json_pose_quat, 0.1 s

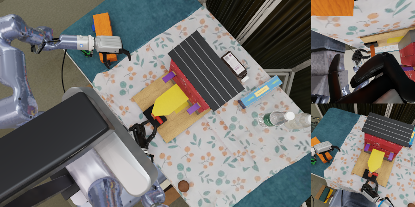R 279 -11 63, 97 6 -22, -17 84 -52, 37, tips -36 65 130, -37 123 136, -33 84 80, -50 84 71, -68 90 65. L 335 294 103, -21 -84 -50, 95 -30 10, 92, tips 46 37 129, 49 143 140, 39 83 80, 54 85 69, 70 91 59. Camera 247 -77 1108, 10 12 -99, 78 -62 0
{"right": {"position": [0.279, -0.011, 0.063], "rotation": [0.604, -0.238, 0.745, -0.153], "gripper": 0.037, "thumb": [-0.036, 0.065, 0.130], "index": [-0.037, 0.123, 0.136], "middle": [-0.033, 0.084, 0.080], "ring": [-0.050, 0.084, 0.071], "little": [-0.068, 0.090, 0.065]}, "left": {"position": [0.335, 0.294, 0.103], "rotation": [0.332, 0.712, 0.491, -0.376], "gripper": 0.092, "thumb": [0.046, 0.037, 0.129], "index": [0.049, 0.143, 0.140], "middle": [0.039, 0.083, 0.080], "ring": [0.054, 0.085, 0.069], "little": [0.070, 0.091, 0.059]}}

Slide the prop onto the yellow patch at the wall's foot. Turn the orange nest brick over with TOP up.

{"right": {"position": [0.278, -0.006, 0.063], "rotation": [0.593, -0.210, 0.766, -0.134], "gripper": 0.044}, "left": {"position": [0.337, 0.315, 0.099], "rotation": [0.300, 0.733, 0.499, -0.351], "gripper": 0.099}}
